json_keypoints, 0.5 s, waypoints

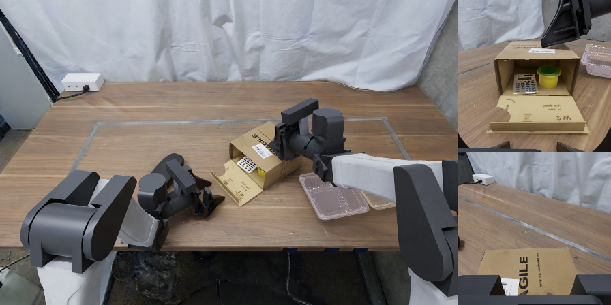R 551 -106 96, 79 52 -33, 56 -83 2, 26. L 452 68 8, 61 -78 -15, -79 -61 -1, 60. Camera 9 21 638, 69 1 -73, 0 -100 -1
{"right": {"points": [456.1, -168.7, 135.5, 538.0, -87.4, 95.7, 563.4, -125.2, 96.6]}, "left": {"points": [379.4, 161.5, 25.9, 420.6, 43.3, 7.6, 483.9, 92.2, 8.7]}}

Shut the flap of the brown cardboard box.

{"right": {"points": [453.6, -167.7, 128.4, 534.1, -87.2, 84.2, 559.3, -125.3, 84.2]}, "left": {"points": [380.1, 158.1, 23.4, 418.8, 38.8, 6.3, 483.4, 87.0, 6.6]}}
